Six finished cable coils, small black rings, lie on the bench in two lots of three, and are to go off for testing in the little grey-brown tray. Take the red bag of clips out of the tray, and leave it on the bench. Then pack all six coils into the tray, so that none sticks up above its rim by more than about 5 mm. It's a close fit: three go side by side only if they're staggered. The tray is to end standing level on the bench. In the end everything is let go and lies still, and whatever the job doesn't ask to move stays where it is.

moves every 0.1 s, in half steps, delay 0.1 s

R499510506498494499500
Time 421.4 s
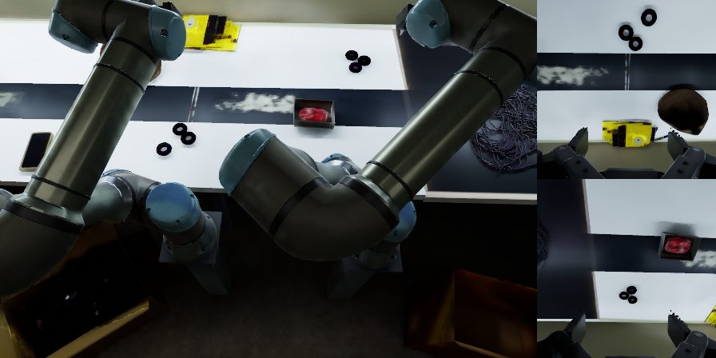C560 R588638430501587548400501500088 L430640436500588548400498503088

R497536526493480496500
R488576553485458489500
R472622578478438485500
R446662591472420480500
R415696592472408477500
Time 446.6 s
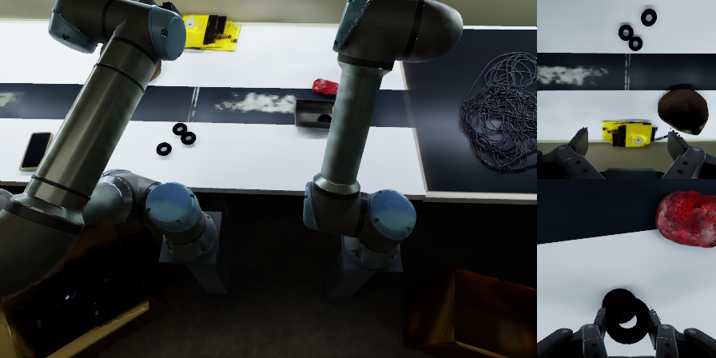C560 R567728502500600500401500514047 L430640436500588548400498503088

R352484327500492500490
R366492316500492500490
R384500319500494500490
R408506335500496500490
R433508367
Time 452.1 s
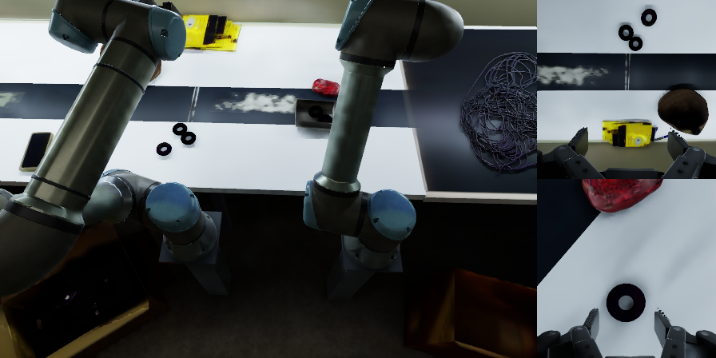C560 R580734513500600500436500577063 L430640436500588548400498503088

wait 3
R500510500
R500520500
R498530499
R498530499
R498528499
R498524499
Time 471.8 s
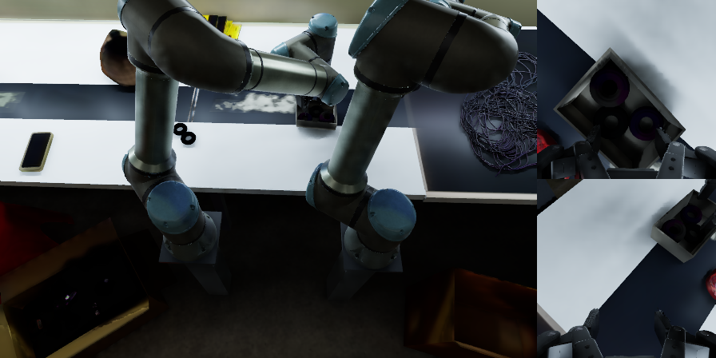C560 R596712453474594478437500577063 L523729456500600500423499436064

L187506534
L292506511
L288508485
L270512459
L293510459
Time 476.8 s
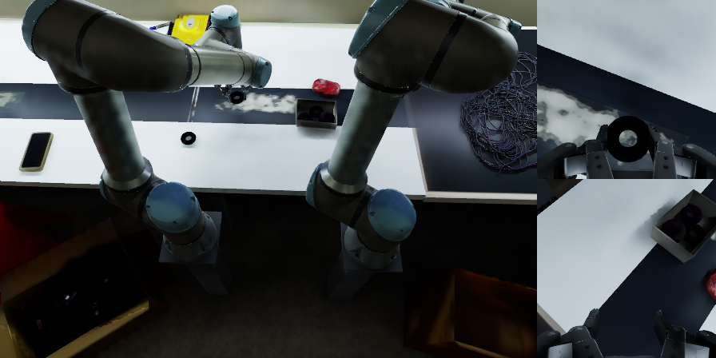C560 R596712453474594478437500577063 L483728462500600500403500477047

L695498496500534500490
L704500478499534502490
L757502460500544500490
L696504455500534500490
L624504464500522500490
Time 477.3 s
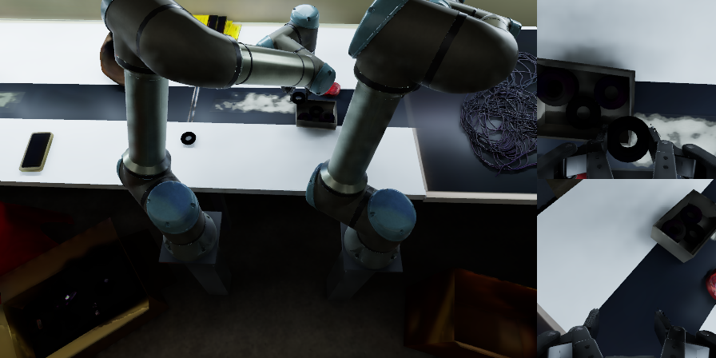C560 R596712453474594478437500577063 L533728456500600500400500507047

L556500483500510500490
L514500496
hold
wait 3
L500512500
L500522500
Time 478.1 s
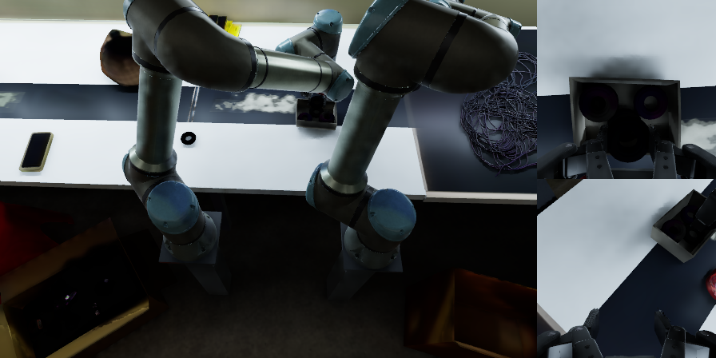C560 R596712453474594478437500577063 L538728455500600500400500510046

L500522500
L498520499
L500520500
L500524500
L502522501
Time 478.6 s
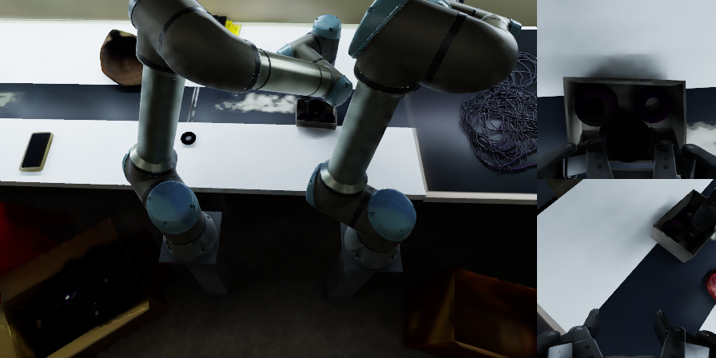C560 R596712453474594478437500577063 L538733455500600500400500510046

L504518500
L508516502
L508510502499500502514
L510506503500500500508
L506502501500500500508
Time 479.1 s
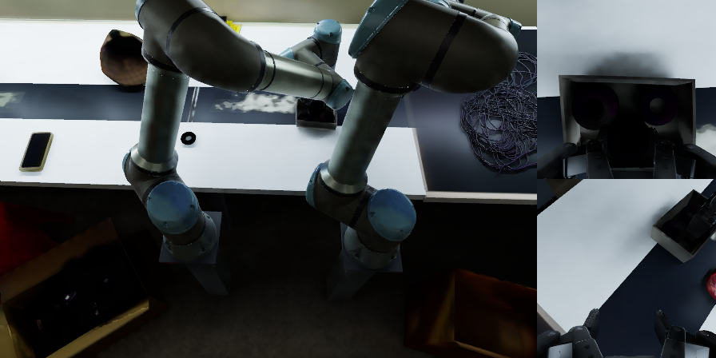C560 R596712453474594478437500577063 L539736455500600500400500510049

L504502500500498500505
hold
hold
L502494501
L502488501
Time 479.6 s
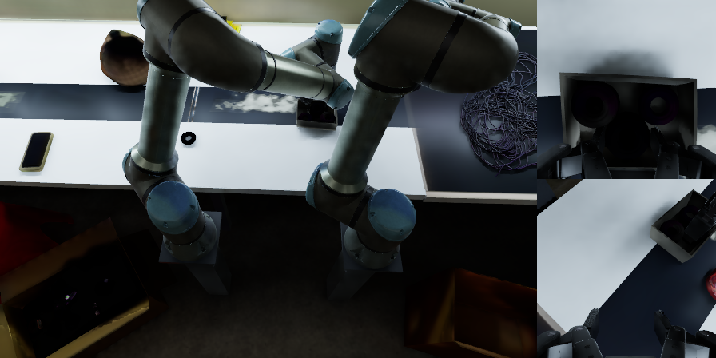C560 R596712453474594478437500577063 L539736455500600500400500509054

L500478500
L500470500
L497468501501500498509
L496468500501500498509
L496480500500500500509
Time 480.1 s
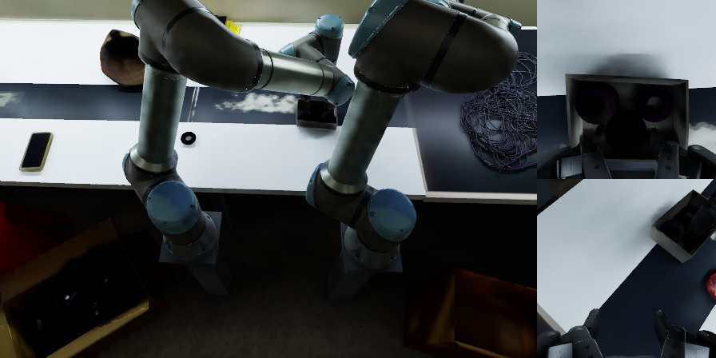C560 R596712453474594478437500577063 L538730455500600500400500509063

L497490498
hold
hold
hold
L473498508
L396494521
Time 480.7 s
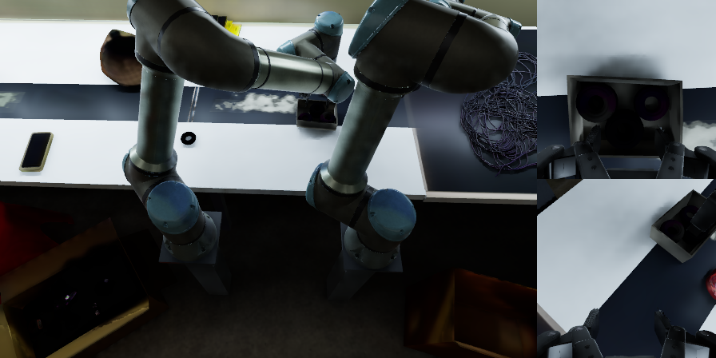C560 R596712453474594478437500577063 L537730455500600499400500509063

L290492530
L195492518
L282496503
L261502472
L234510434501502498500
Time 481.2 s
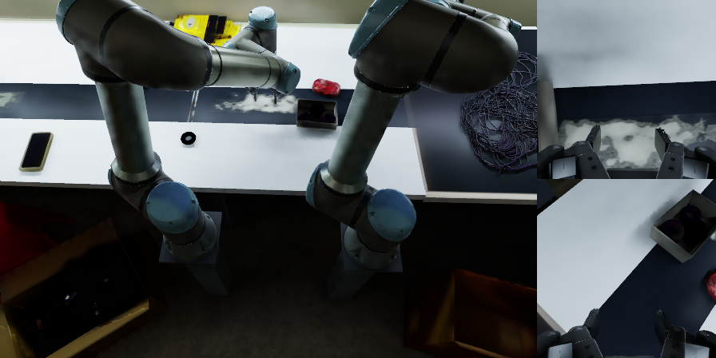C560 R596712453474594478437500577063 L491729458500600500400500509063

L261510435
L295514411
L313520392
L284528361
L375520404
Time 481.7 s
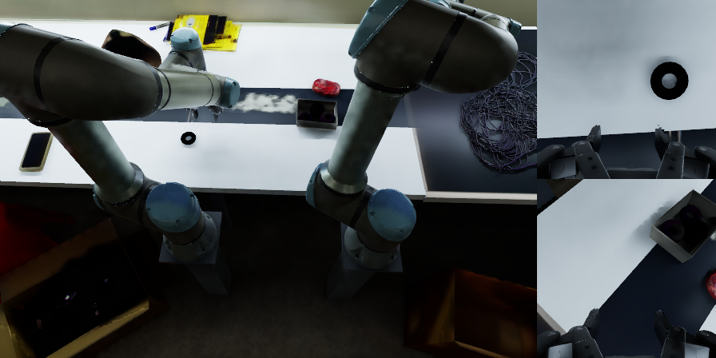C560 R596712453474594478437500577063 L433733433500600500400500510063

L446510453
L489502487
hold
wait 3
L499510497
L500520500
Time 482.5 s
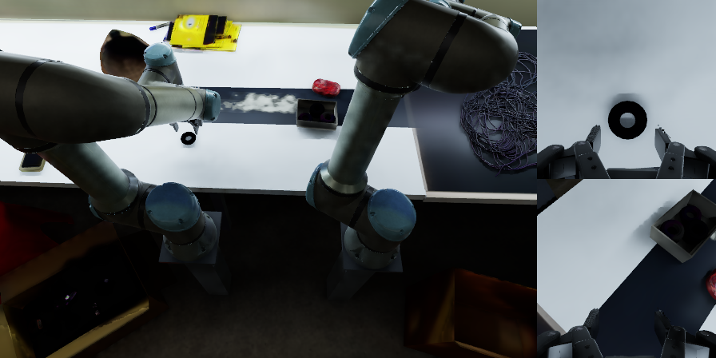C560 R596712453474594478437500577063 L428734429500600500400500510063

L500528500
L500530500
L499528497
L501526498
L500520500
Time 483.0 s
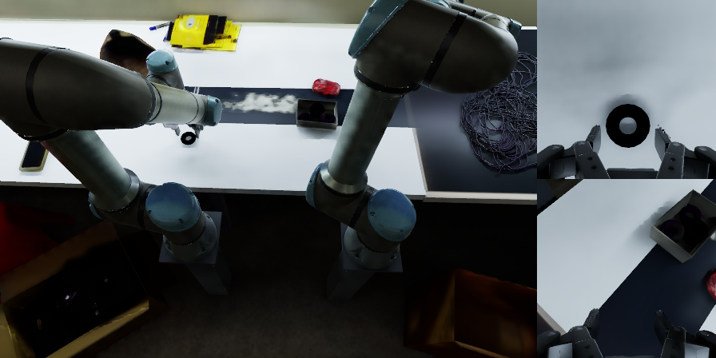C560 R596712453474594478437500577063 L428740429500600500400500510063

L500516500
L500506500499500502460
L498500499499500502460
L500496500500500500460
L499494502502500501460
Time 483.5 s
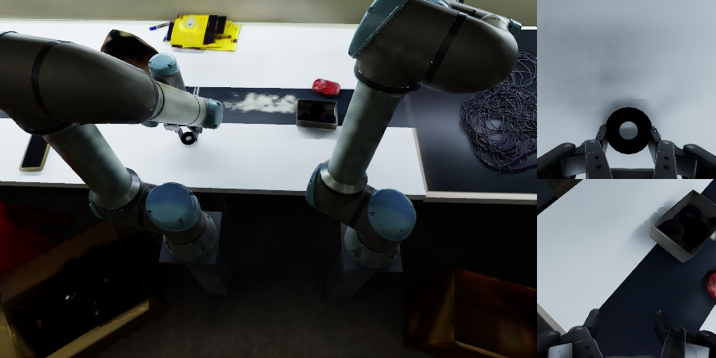C560 R596712453474594478437500577063 L428742429500600499400500510047

L501488503500500500460
L499486502500500500460
L499478502
L501474503
L501468503
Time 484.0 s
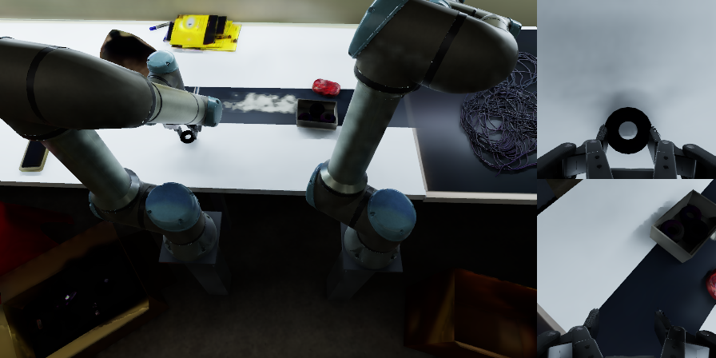C560 R596712453474594478437500577063 L428738429500600499400500510047

L501470503
L501468503
L501470503
L501480503
L501490503
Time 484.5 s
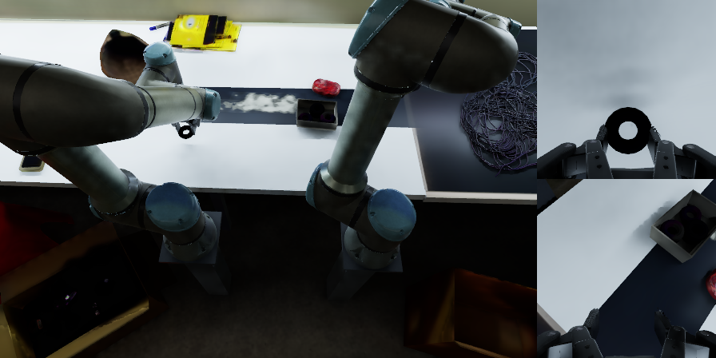C560 R596712453474594478437500577063 L428732429500600500400500510047

hold
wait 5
L517498514500506500490
L565490548500520500490
L638484590500538500490
L717478616500556500490
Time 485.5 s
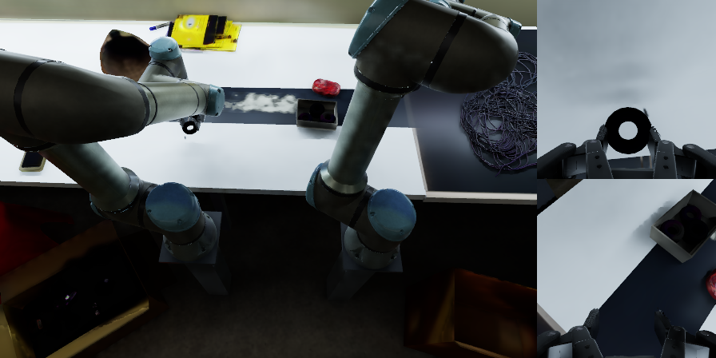C560 R596712453474594478437500577063 L439730436500600500402500520047

L782482612500566500490
L697490566500546500490
L719496539500546500490
L747500514499550502490
L723500512499544502490
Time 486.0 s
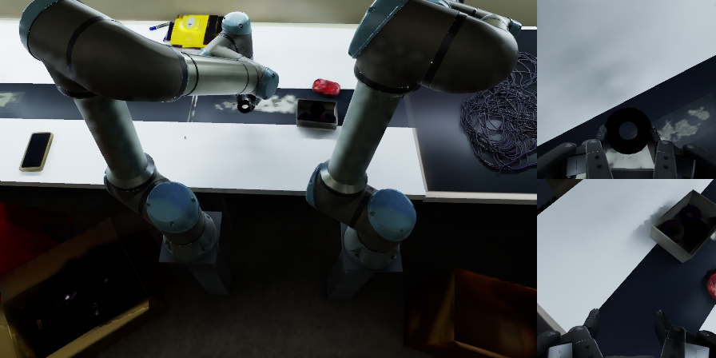C560 R596712453474594478437500577063 L495727453500600500420500559047

L692506485499538502490
L669508474500534500490
L676508469500536500490
L575506481500516500490
L517504494
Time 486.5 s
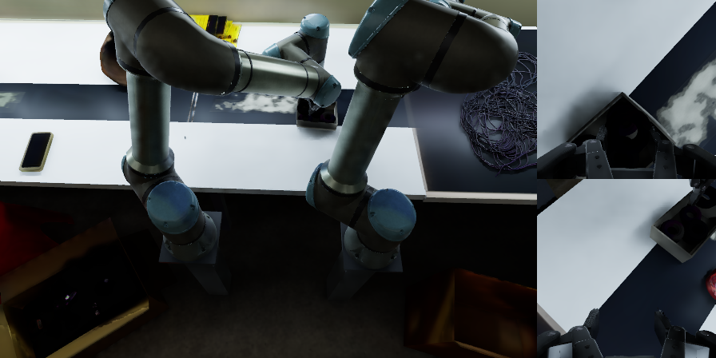C560 R596712453474594478437500577063 L531728449500600500437500578047

hold
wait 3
L498512499
L498522499
L498522499
L500520500
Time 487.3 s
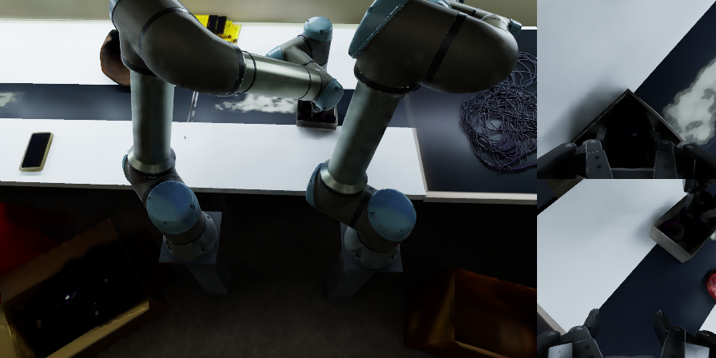C560 R596712453474594478437500577063 L531731448500600500437500578047

L500520500
L500518500
L498516499
L497516501
L496518500
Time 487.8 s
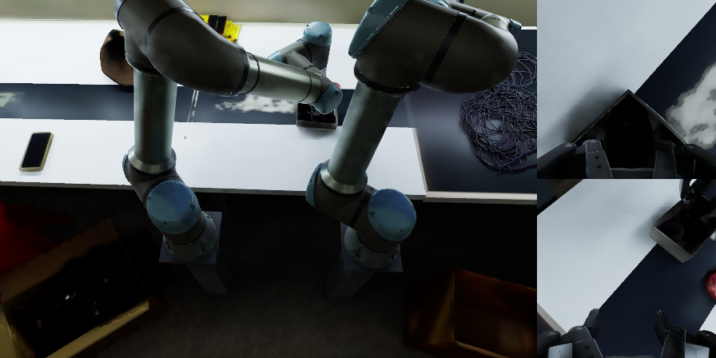C560 R596712453474594478437500577063 L531734448500600500437500578047

L496516500
L496512500500502500514
L496508500500502500508
L497504501500502500508
hold
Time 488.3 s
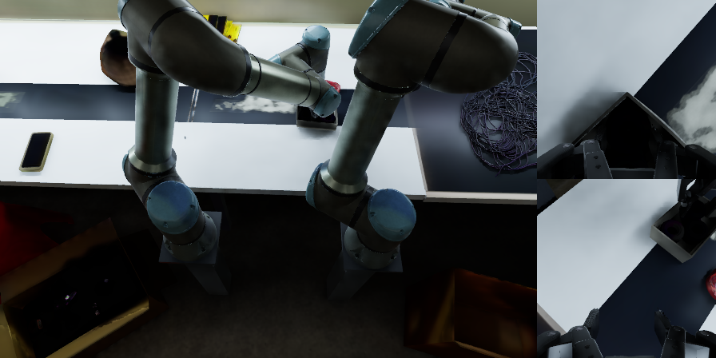C560 R596712453474594478437500577063 L530736448500600500438500578056

hold
hold
L500496500
L500490500
L500480500
L502470501
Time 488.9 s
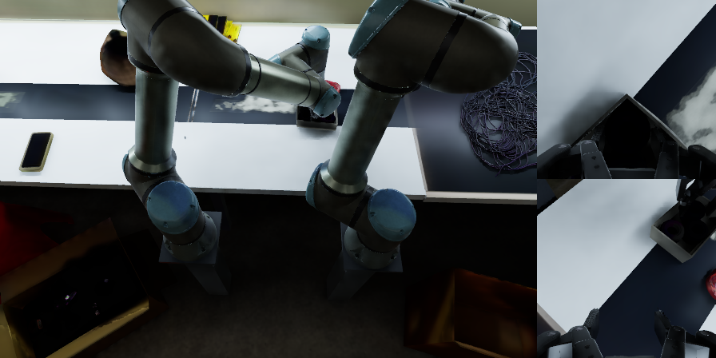C560 R596712453474594478437500577063 L530735448500600500438500578055

L503468502500500500509
L504468500500500500509
L504478500500500500509
L504488500
L503496502
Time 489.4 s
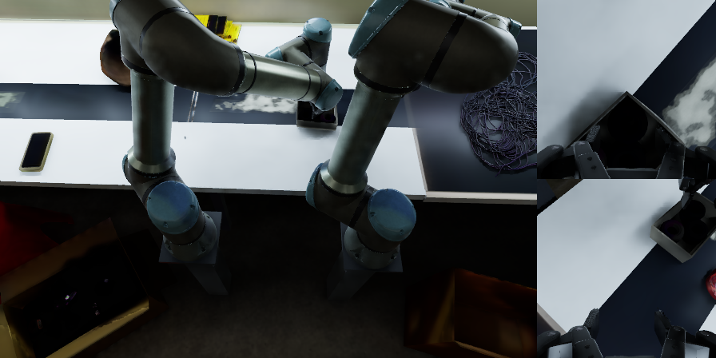C560 R596712453474594478437500577063 L530730448500600500438500578064

L502496501
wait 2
L509474517500490500500
L526416552500470500500
L535364580500450500500
L526368572500454500500
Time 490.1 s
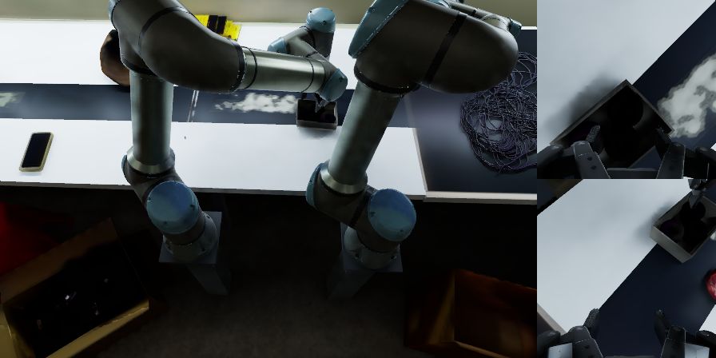C560 R596712453474594478437500577063 L534718456500600500426500568064

L511428538500474500500
L501480510500494500500
hold
hold
hold
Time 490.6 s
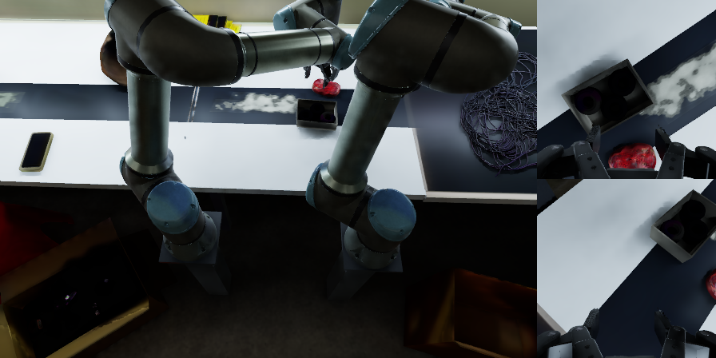C560 R596712453474594478437500577063 L535709460500600500419500559064

hold
hold
hold
hold
hold
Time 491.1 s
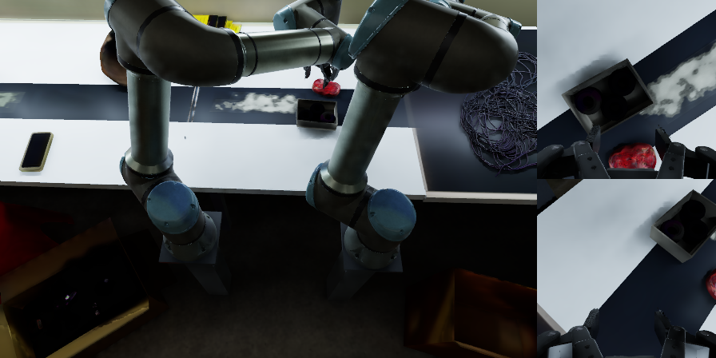C560 R596712453474594478437500577063 L536709460500600500419500559064

hold
hold
hold
hold
hold
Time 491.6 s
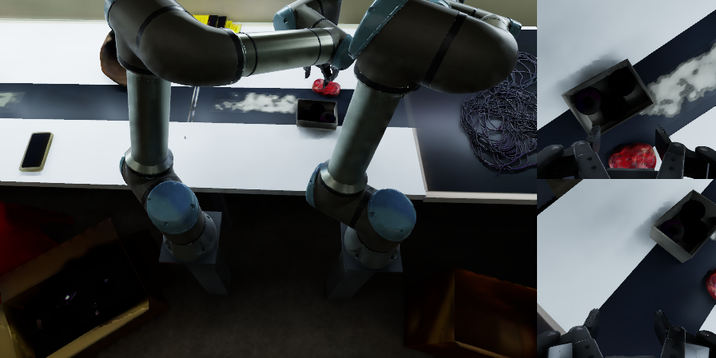C560 R596712453474594478437500577063 L535709460500600500419500559064

done
